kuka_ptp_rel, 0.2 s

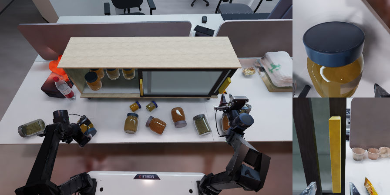R joints -30 92 39 55 -29 1, 437 -447 212, 100 1 1, 1 -100 0, 37. L joints 19 73 53 -48 8 153, 277 374 101, 35 -2 -94, -66 71 -26, 88. Camera 6 -15 891, 52 2 -85, 2 -100 -1

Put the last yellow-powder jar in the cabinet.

R: GRIP(36.4)
L: PTP_REL {A1 -0.74, A2 3.61, A3 -3.08, A4 6.88, A5 -0.36, A6 -0.79}
L: GRIP(88.6)
